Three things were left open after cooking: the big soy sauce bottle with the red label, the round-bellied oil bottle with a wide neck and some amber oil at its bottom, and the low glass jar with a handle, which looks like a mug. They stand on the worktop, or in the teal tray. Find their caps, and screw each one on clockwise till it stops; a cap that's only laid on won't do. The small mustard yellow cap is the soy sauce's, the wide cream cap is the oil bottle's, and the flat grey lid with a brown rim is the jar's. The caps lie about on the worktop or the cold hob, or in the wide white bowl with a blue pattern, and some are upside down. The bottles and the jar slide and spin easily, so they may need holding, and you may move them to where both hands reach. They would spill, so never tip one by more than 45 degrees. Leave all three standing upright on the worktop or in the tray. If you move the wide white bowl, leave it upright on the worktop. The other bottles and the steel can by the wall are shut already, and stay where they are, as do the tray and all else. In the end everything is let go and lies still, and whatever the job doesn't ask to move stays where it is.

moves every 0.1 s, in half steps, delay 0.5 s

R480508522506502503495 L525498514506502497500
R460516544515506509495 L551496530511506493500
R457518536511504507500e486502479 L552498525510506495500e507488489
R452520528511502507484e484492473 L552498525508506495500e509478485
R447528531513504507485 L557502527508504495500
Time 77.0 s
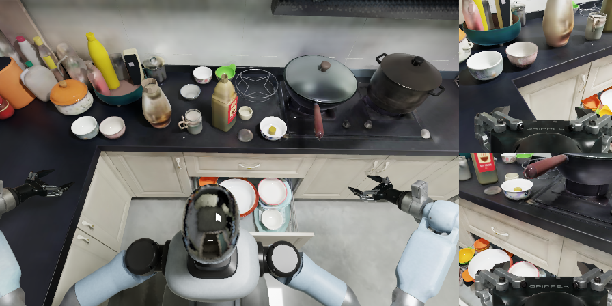C556 R634716369458559569586501552104e623707245 L352714368537556574588503453104e370706244

R437534532515504509489 L567500532509506493500
R450520521510502505500e486500481 L548498520508506495500e505488492
R449520519508502505483e488490481 L546498522508504495500e505480492
R444524527510504505483 L553500527508502495500
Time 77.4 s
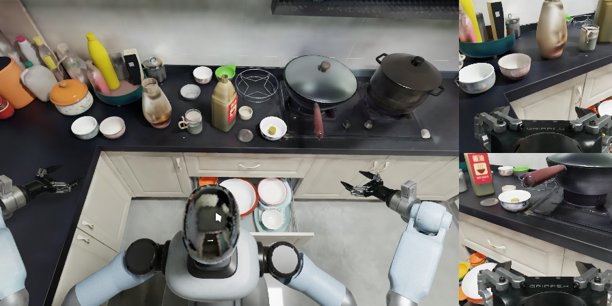C556 R627718377458549576588501548096e621710242 L361712374542548577587503451104e371707243

R430530528511502507488 L569498532509506493500
R447516519508500505500 L550496522508504495500
R450512523506502503488 L550498522506504495500e500484500
R447510535508506503488e500500500 L559492529508502495500e498480500
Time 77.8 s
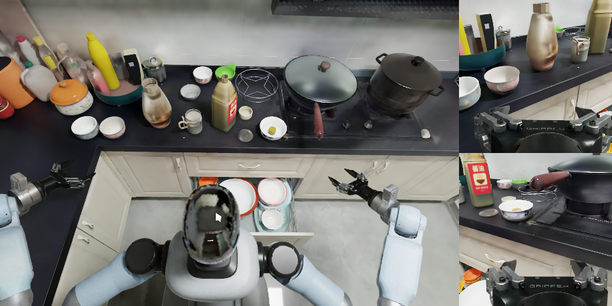C556 R618722383459540582590501544080e617712238 L371711379545541579586503449104e372706242

R429514536508504503491e505498506 L567500530506504495500
R448514523 L552498519504504496500
R448504527502500502494 L548498522504502498500
R450498543504506502495 L557492529508502497500
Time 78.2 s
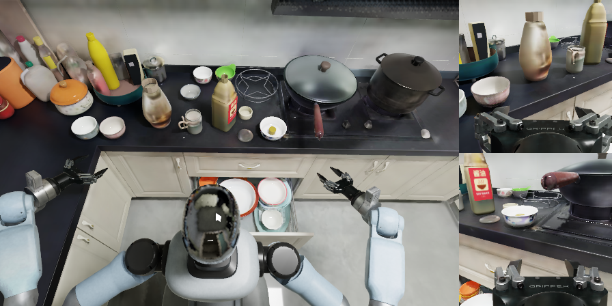C556 R608727388461533586591501541066e616714236 L382710385549534580585503447104e372706242

R434500546504504502500 L573492530508504495500e489492517
R450500528 L550496520504504496500e493486511
R452496530498500500500 L550500520502504498500
R454492544496504498500 L555494529504500498500
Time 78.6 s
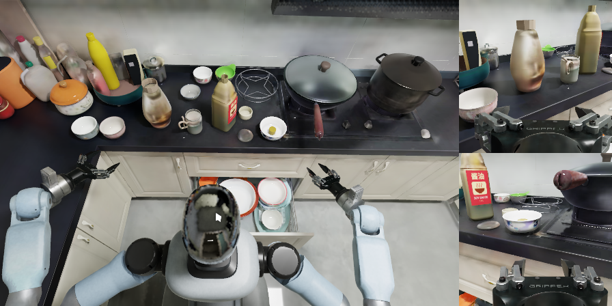C556 R599729395464529589593500537056e617714238 L392709391550530581585502447104e371705243

R440490549496502498500 L573492530504502496500
R459494534 L552494519
R459492534496500498500 L550494520504504498500
R458490546490502497500 L557492529
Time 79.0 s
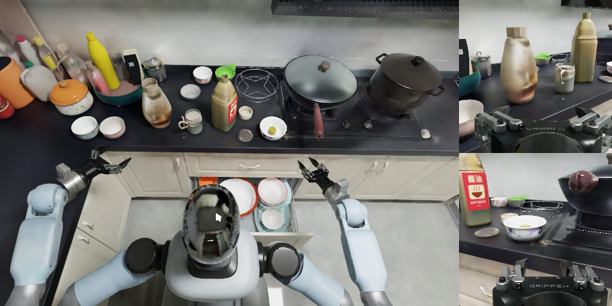C556 R590729403468528590594501534053e622714245 L403708396552525582584502446104e369704246

R446482553490500495500 L571492530504502498500
R467484537496500496500 L550494518
R471484539492500495500 L550496518
R470486551483502493500 L557492529502500498500
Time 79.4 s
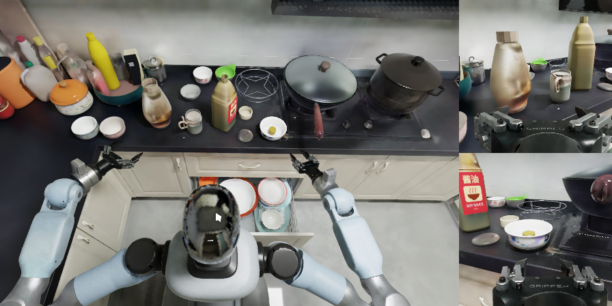C556 R582727412470531590595501531053e628712257 L414707402552522582584502446104e366704252

R459472558483500493500 L573490528
R477480540490502495500 L550492518502502498500
R483482536490502495500 L550492518
R483488538479502494500 L557490527504500498500
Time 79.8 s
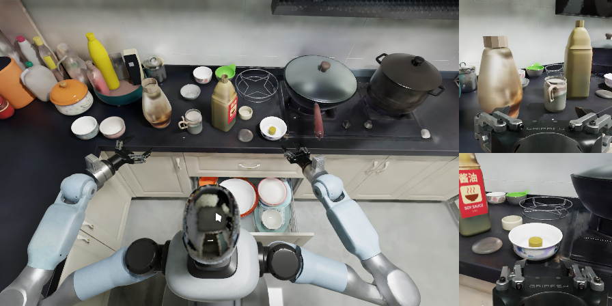C556 R573726421472539587595501530053e634707274 L424706408552520583584501446104e362704259

R478476544479502492500 L573490528
R495480533487504493500 L548496518
R506482524489504493500 L548494518502502498500
R502494518483504493500 L557490527
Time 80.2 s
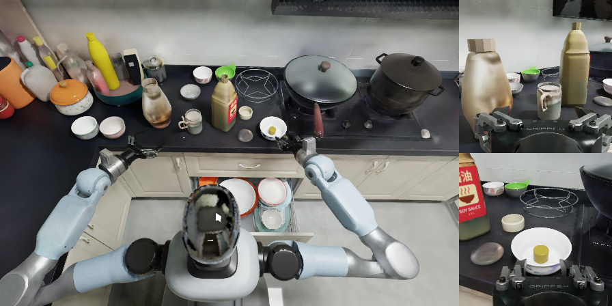C556 R566723430474550582595501530053e636698293 L435704413552519583585501447104e359704269

R502486522483506491500 L573492528502502498500
R505490516488504495500 L548494518
R507494509494504497500e474440504 L546494516
R507498505494504499500 L557492527502498498500
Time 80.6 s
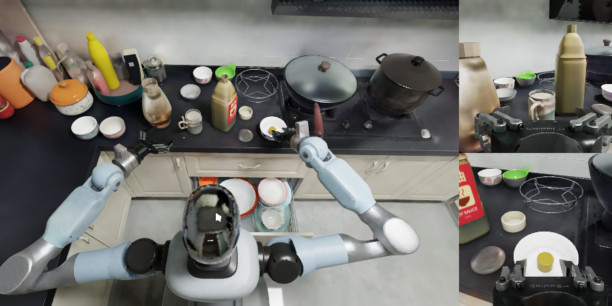C556 R562721436477562575596501529053e632683305 L446702419553516584585501447104e357703281

R503496506494502499500 L569490530
R505498506e476456500 L546494518
Re475454494 L542494520502500498500
R506498499 L553490529
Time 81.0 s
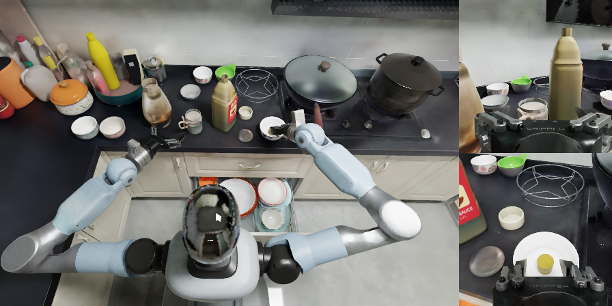C556 R562719438481570569597500526053e626665310 L459701424553515584585501447104e357703297

L567494528502500498500
Re480466496 L542494520
Re471456495 L538496517502500498500
R504500500 L536496521
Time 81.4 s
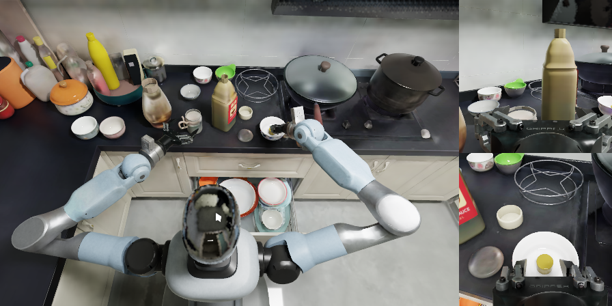C556 R562719439482571568597500526053e622659310 L468699429552513584585501447104e358702310

L538500519
Re476466496 L528498518502498498500
Re465454495 L521496514
R504498500 L519502508
